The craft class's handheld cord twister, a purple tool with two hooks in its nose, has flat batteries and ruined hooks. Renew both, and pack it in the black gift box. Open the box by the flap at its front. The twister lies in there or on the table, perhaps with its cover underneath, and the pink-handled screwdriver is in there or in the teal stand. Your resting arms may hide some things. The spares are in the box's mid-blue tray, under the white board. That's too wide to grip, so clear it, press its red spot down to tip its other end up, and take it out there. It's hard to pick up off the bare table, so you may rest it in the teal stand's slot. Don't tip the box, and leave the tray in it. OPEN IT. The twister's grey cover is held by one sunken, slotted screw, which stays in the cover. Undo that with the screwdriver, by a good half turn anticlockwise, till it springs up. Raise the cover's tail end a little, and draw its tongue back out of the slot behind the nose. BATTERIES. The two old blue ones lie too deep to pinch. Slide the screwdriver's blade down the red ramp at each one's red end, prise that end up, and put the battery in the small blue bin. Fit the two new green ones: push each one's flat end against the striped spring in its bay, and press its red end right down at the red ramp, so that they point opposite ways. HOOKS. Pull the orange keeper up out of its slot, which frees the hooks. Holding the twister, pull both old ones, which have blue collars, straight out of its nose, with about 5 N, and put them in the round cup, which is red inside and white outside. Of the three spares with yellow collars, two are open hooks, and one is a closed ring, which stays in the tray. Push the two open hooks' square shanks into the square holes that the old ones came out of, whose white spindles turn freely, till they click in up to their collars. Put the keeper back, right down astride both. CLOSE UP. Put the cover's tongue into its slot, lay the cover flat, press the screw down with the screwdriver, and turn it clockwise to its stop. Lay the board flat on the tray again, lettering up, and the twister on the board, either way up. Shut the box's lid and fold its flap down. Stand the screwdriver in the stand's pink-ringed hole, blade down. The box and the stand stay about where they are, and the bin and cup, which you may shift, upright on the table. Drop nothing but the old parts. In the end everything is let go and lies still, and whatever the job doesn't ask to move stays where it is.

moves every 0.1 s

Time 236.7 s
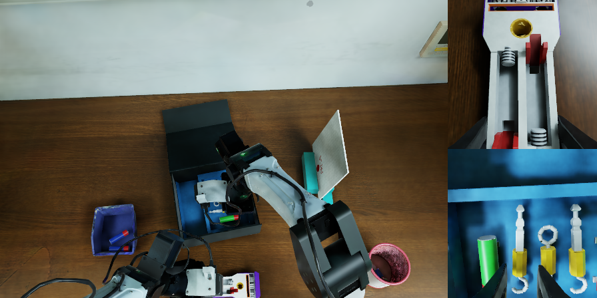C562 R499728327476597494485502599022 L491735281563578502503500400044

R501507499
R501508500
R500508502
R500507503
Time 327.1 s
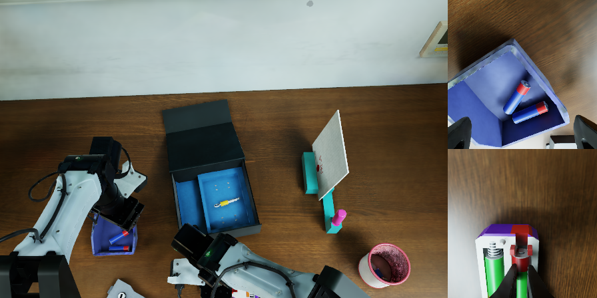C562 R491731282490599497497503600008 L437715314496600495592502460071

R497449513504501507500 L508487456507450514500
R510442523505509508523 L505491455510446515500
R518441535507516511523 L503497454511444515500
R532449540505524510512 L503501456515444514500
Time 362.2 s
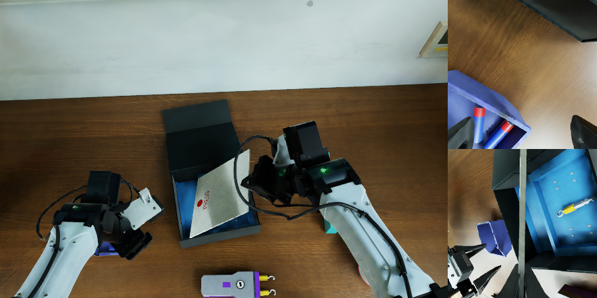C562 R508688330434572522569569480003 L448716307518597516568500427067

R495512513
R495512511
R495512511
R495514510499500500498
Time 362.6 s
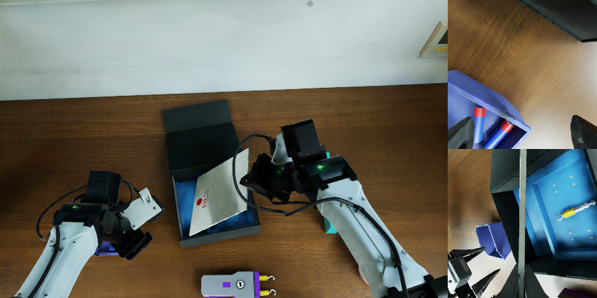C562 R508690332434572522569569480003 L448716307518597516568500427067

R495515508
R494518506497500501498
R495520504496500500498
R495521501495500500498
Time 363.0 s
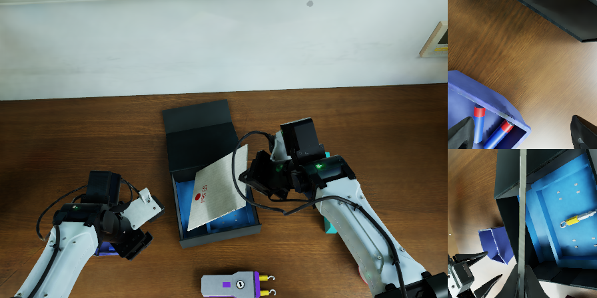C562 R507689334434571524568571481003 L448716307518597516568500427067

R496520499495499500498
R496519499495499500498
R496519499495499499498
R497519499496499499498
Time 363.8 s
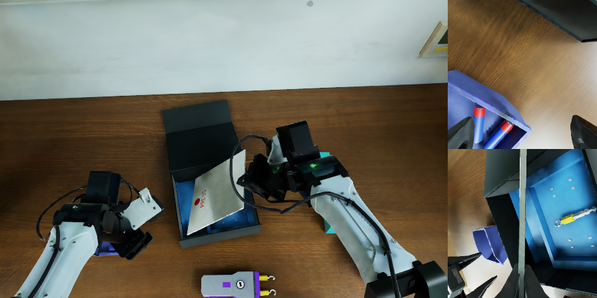C562 R506695334434572521569569479003 L448716307518597516568500427067

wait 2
R501508501505496504498
R503516501510492508498
R505524497512488511498
R508525496513486511498
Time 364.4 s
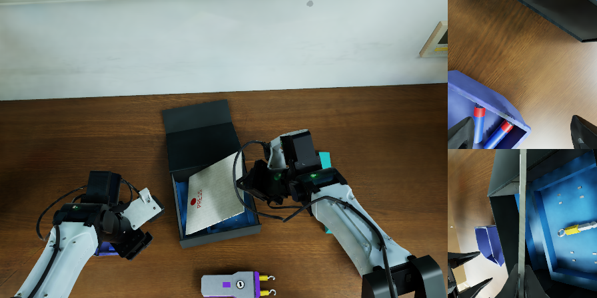C562 R505700334426563522563577491003 L448716307518597516568500427067

R508524497513486512498
R506522497513486511498
R505514497509490508498
R503510496506493507498
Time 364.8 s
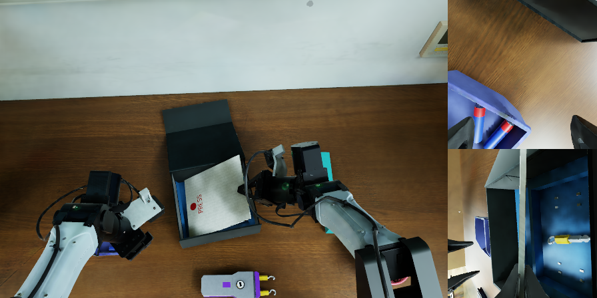C562 R506707334417553520555584506003 L448716307518597516568500427067

R501508498504496507498
R501511498502498506498
R503509497499499504498
R504508498498500504498
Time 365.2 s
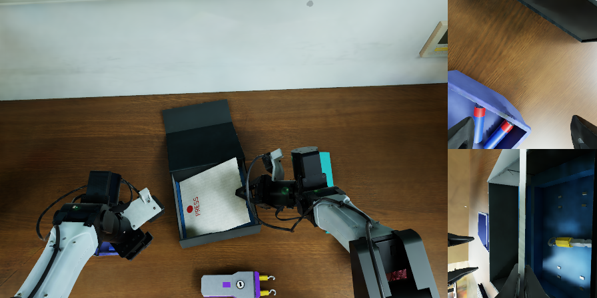C562 R505710333414547518550586510003 L448716307518597516568500427067

R504506500499501504498
R504508500498501504498
R504510499497501504498
R504509500498501504498
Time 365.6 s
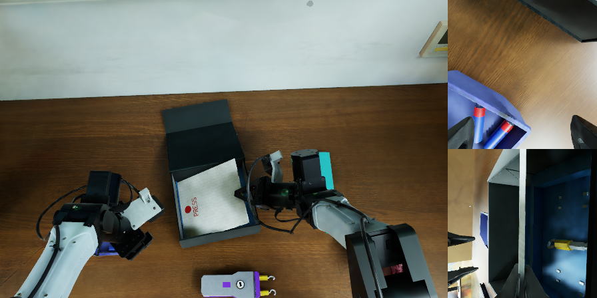C562 R504712333412544518546588511003 L448716307518597516568500427067

R504506499498501503498
R504504499
R503503499
R503503499
R503503500
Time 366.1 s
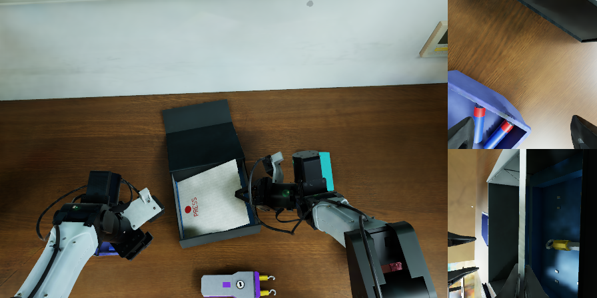C562 R505713333411543518545589510003 L448716307518597516568500427067

R503503500
R503503499
R503502499
R502500500
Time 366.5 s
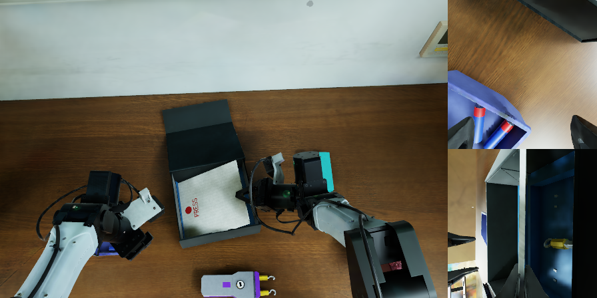C562 R505713333411543518544589509003 L448716307518597516568500427067

hold
hold
R501500500500500500514
R501500500500500500512
R500500500500500500508
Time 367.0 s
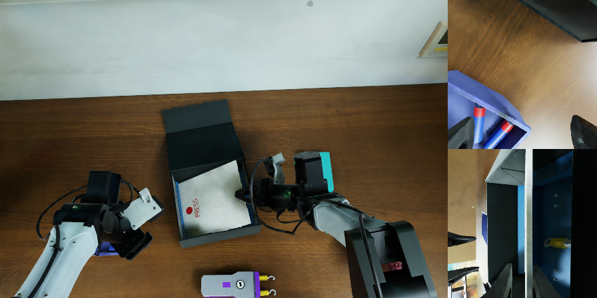C562 R505713333411542518544589509015 L448716307518597516568500427067

hold
hold
hold
R519487504
R538474508
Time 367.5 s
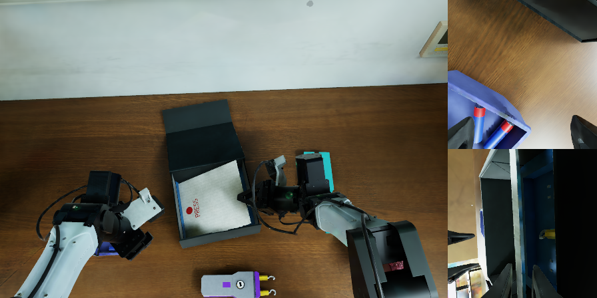C562 R509714331411544514544590501014 L448716307518597516568500427067

R541456511510499494528
R536444512521498487528
R538452506530494474514
R545462503535489464500
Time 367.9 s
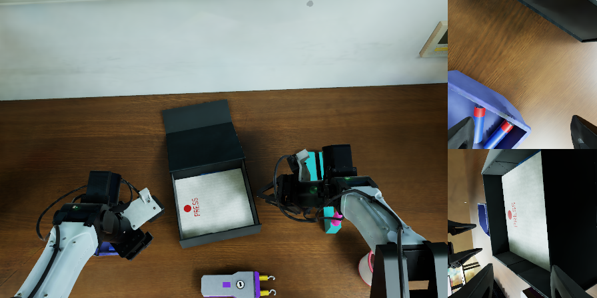C562 R520706329415551514552586500041 L448716307518597516568500427067

R553472502536483457500
R557478502534479453500
R558480501530473453500
R559480499525469453500
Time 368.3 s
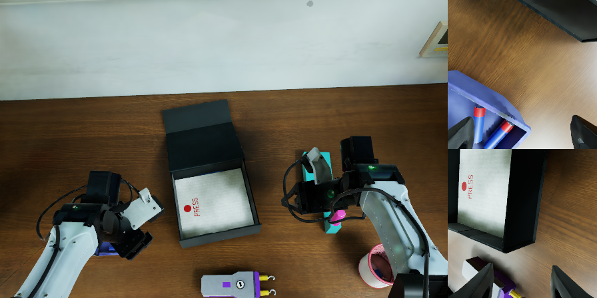C562 R536702323441580512578553532041 L448716307518597516568500427067

R560480500520464454500
R561479498516462456500
R561481498511459458500
R561485496504458460500
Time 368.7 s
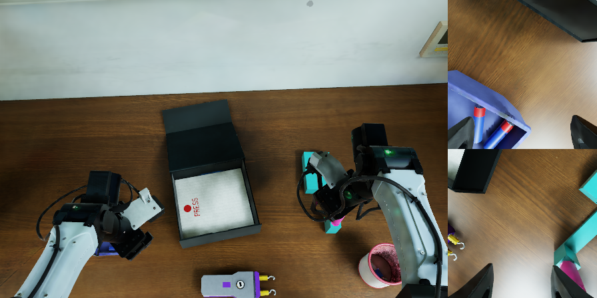C562 R552698319472596504574519564041 L448716307518597516568500427067

R552492498501462466500
R545498500499467472500
R532505502499478481500
R521509504501487488500
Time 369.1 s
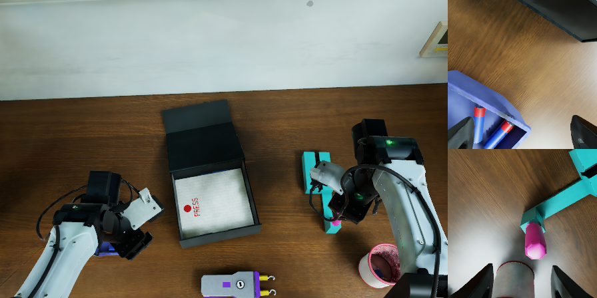C562 R563700317494600496555506583041 L448716307518597516568500427067

R513505504502493492500
R509503501501496495500
R507500500501498496500
R506499501501499496500
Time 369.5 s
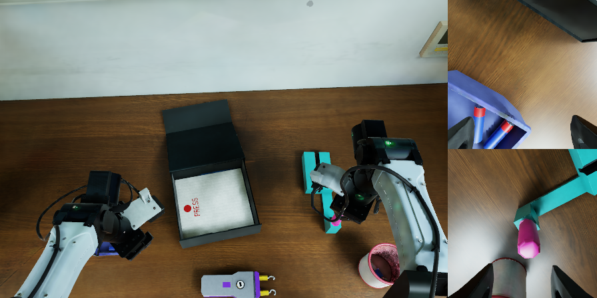C562 R564701317497600496552505585041 L448716307518597516568500427067

R505499501501499496500
R505498501501499497500
R504498501
R502498501
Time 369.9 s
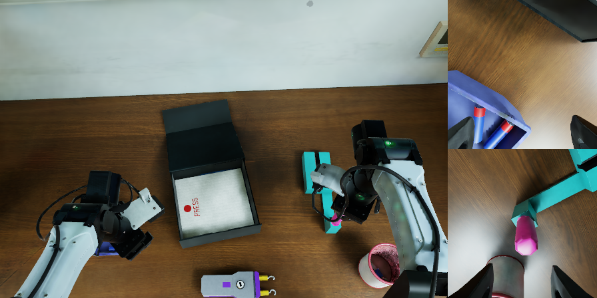C562 R565701317499600496551504586041 L448716307518597516568500427067

R501498501
R501498501
R500498501
R500498501
R500498501
R500498501
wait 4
R499504501
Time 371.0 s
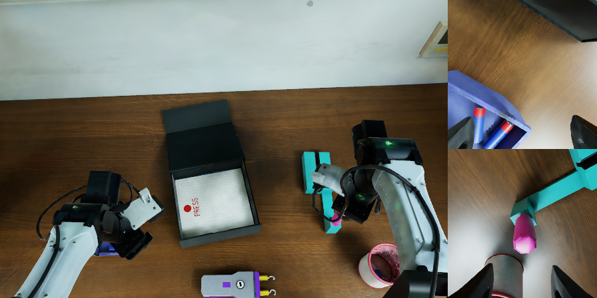C562 R565701317500600496551503586041 L448716307518597516568500427067

R499509501500500499500
R499514499
R499518495497500499500
R499520495496500499500
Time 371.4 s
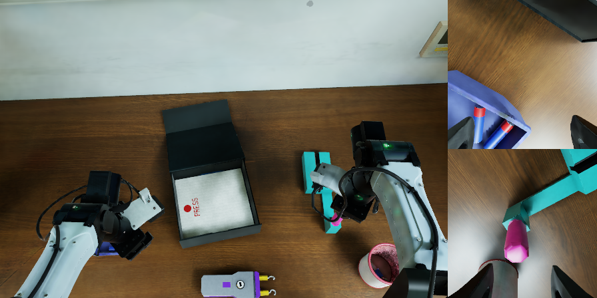C562 R566704319500600499551500586041 L448716307518597516568500427067

R498520495496500499500
R498522495495500499500
R498524494495500499500
R498525494494500499500
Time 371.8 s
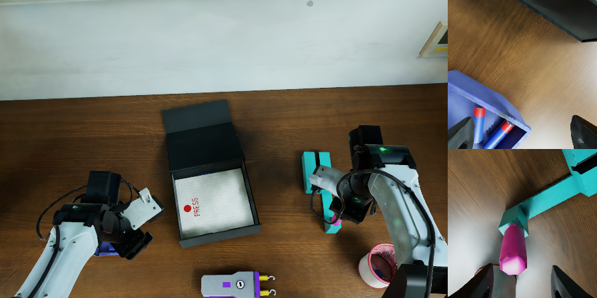C562 R566708319501600500551500586041 L448716307518597516568500427067

R498523493494500499500
R498521494494500499500
R498520494495500499500
R498520494495500499500
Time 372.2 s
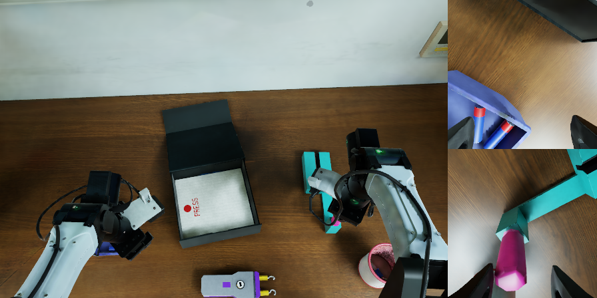C562 R566711319502600499551500586041 L448716307518597516568500427066

R497520493494500499500
R497518494494500499500
R497515494495500500500
R497513494495500500500
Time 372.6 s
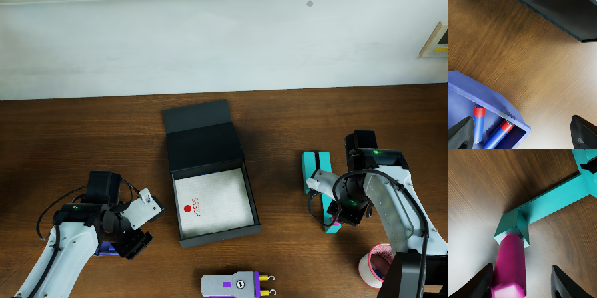C562 R566713319502600498551501586041 L448716307518597516568500427066

R497512494496500500500
R496511494496500500500
R496511493495500500500
R497509495496500500500
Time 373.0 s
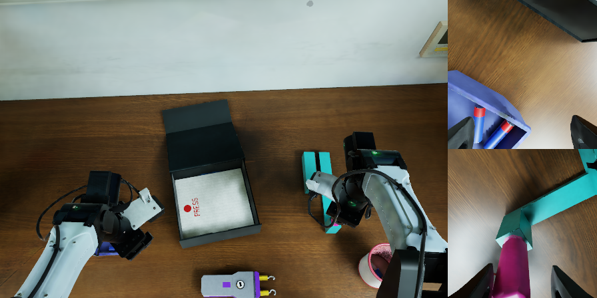C562 R566715319502600496551503586041 L448716307518597516568500427066

R497506496
R498502497
hold
hold
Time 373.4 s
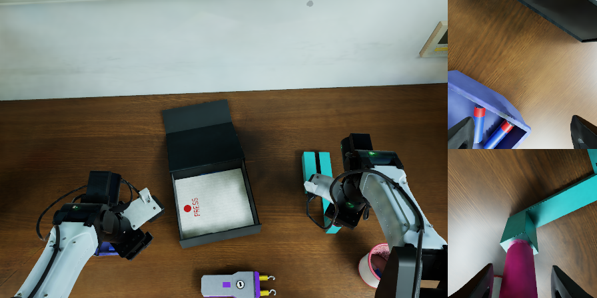C562 R566716318502600494551504586041 L448716307518597516568500427066

hold
hold
R500500500500500500468
R500500500500500500468
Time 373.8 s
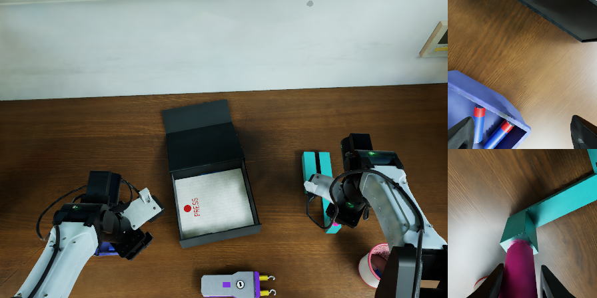C562 R566716318502600494551504586023 L448716307518597516568500427066

R500500500500500500484
R500500500500500500490
R500500500500500500490
R500500500500500500490
R500493505503500500490
R501486510506500499490
R501473509506500499490
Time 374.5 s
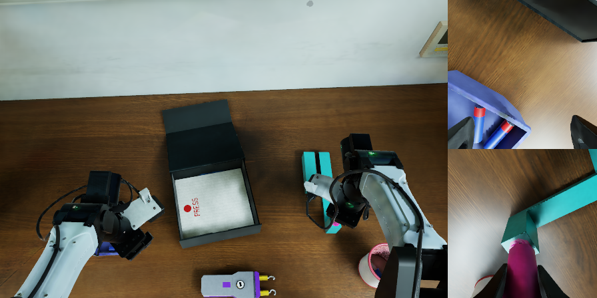C562 R566716318502600494551504586020 L448716307518597516568500427066

R500460509506500500490
R500449510507500500490
R500446509508500500490
R500453505506500500490
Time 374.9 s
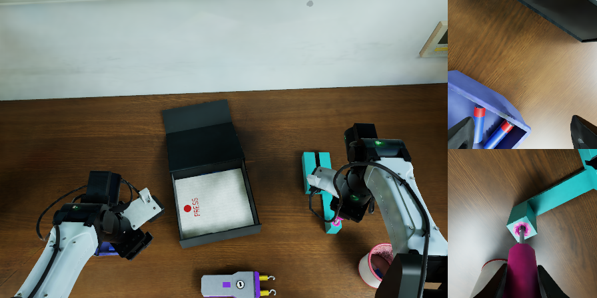C562 R566706318503600492551505586020 L448716307518597516568500427066

R499460502503500500490
R499471503
R499479506505500500490
R500485507505500500490
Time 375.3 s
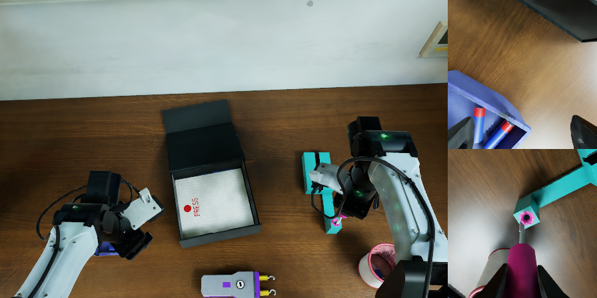C562 R565701317503600490551507586020 L448716307518597516568500427066

R500486506505500500490
R500486507505500500490
R500487506505500500490
R500489505504500500490
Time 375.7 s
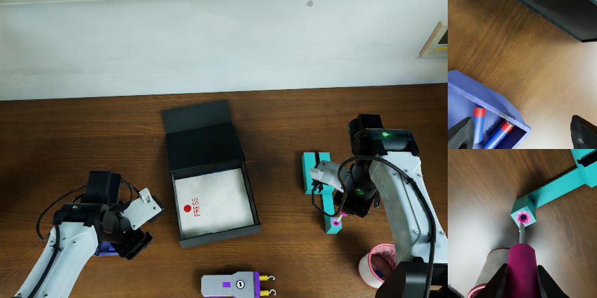C562 R566700318503600492551505586020 L448716307518597516568500427066

R500492502
R500493501
R500495500
R500496500
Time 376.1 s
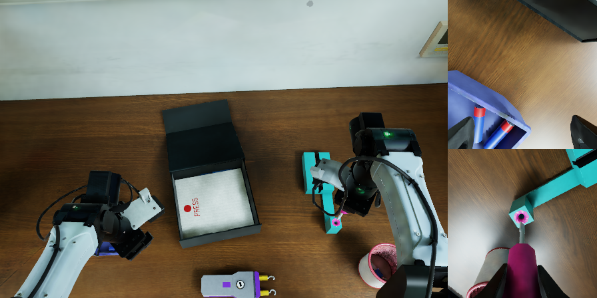C562 R566698318503600494551504586020 L448716307518597516568500427066

R500498500
R500499500
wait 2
R482494490500487501490
R465487480500474501490
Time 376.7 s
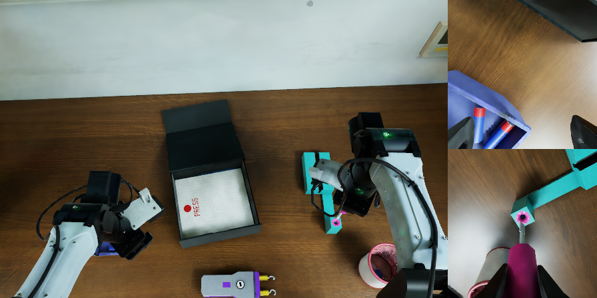C562 R563696317503600495547503588020 L448716307518597516568500427066

R450490470501462501490
R447501463499456501490
R447512460497454501490
R448516462496454500490
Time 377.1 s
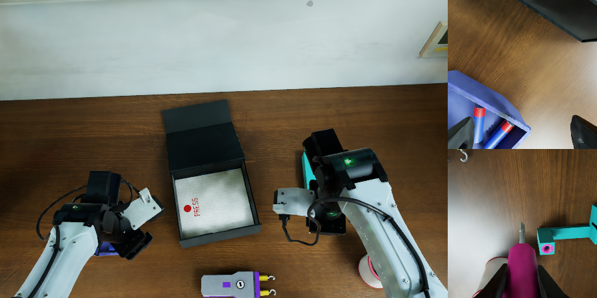C562 R544692306503600499503501600020 L448716307518597516568500427066

R448515464497454500490
R448514464498454500490
R448514464498454500490
R449515463497454500490
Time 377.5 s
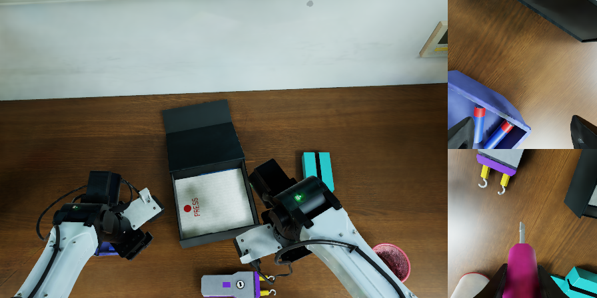C562 R528694295503600502460500592020 L448716307518597516568500427066

R450515463497455500490
R450515463497455499490
R460520470497463499490
R470524478496471498490
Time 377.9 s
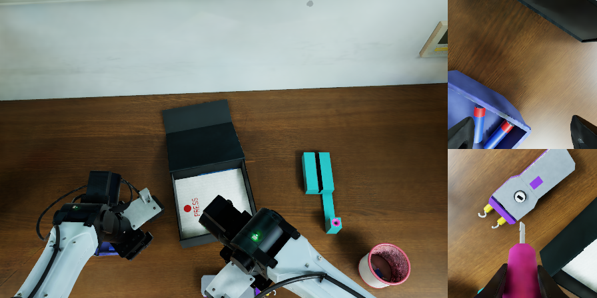C562 R510694283499600505421496561020 L448716307518597516568500427066

R486531488495483497490
R496537492494490495490
R502532494494495495490
R503525493494496495490
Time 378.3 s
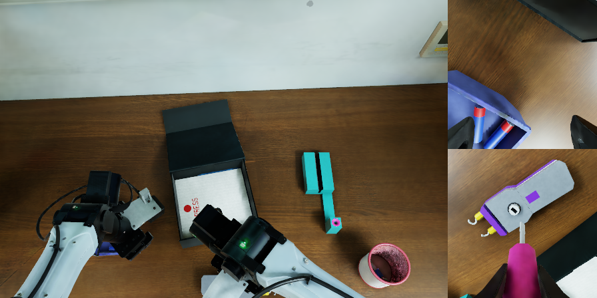C562 R508699282498600505416496553020 L448716307518597516568500427066

R503520494495497496490
R502519494495497496490
R502519494495498496490
R502519494495498496490
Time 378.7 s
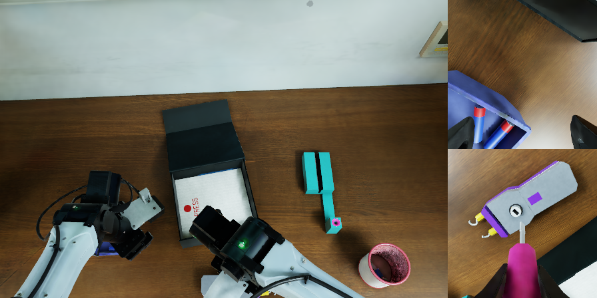C562 R508700282500600503415498553020 L448716307518597516568500427066

R502515495496498497490
R501509497497498498490
R500503498
hold
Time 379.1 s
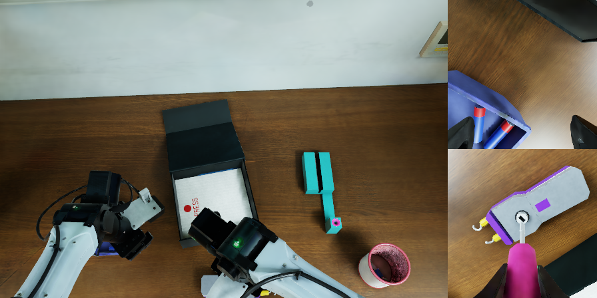C562 R508703281502600500414501551020 L448716307518597516568500427066

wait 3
R500502500
R500504501
R501506501
R501507500
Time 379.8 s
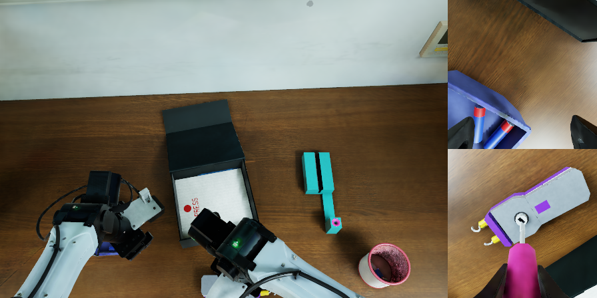C562 R508704281502600500414501551020 L448716307518597516568500427066

R501506500
R501504500
R501503501
R501504501
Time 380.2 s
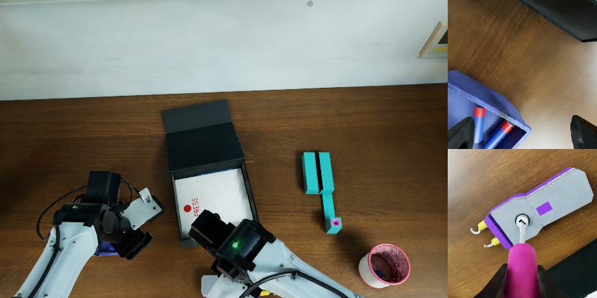C562 R508706280502600500414502551020 L448716307518597516568500427066

R501504501
R501504500
R501503501
R501502501
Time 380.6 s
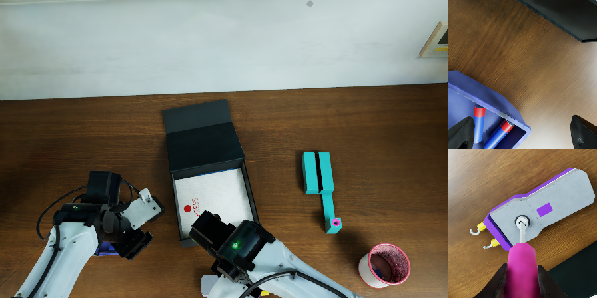C562 R508707280502600500414502551021 L448716307518597516568500427066

hold
hold
R502505500
R502508499500500499490
R503508499
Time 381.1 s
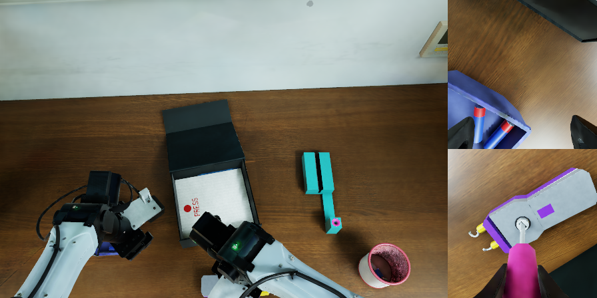C562 R508708280502600500414502551021 L448716307518597516568500427066

R503508498499500498490
R504509498
R505510497498500497490
R505509497498500497490
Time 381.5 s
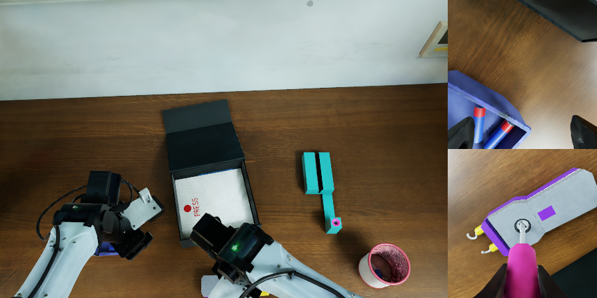C562 R508710280502600500414502551021 L448716307518597516568500427066

R505507497498500497490
R505507497498500497490
R505507497498500497490
R505507497498500497490
R505507497498500497490
R505507497498500497490
R505507497498500497490
R505507497498500497490
R505507497498500497490
R505507497498500497490
R505507497498500497490
R505507497498500497490
R505507497498500497490
R505507497498522497490
R505507497498543497490
R505507497498561497490
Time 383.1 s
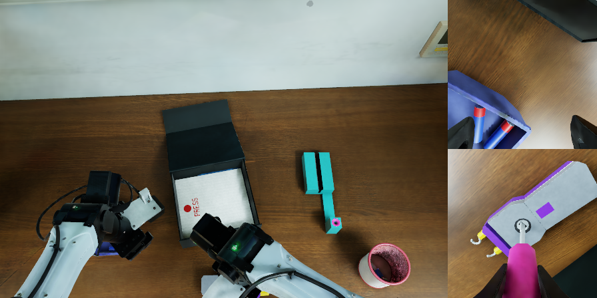C562 R508710280502600500425502567021 L448716307518597516568500427066

R505507497498571497490
R505507497498576497490
R505507497499579498490
R504506498499580498490
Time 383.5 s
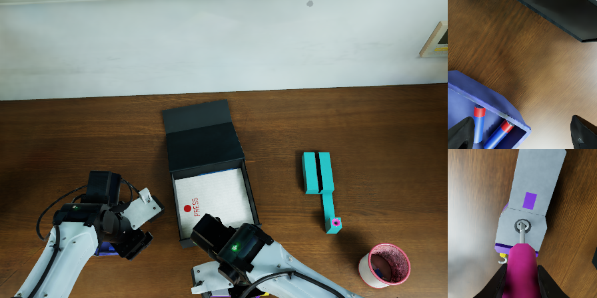C562 R507710280502600499476502597021 L448716307518597516568500427066

R505506498499580497490
R505506498499580497490
R504506498499580498490
R505505498500580497490
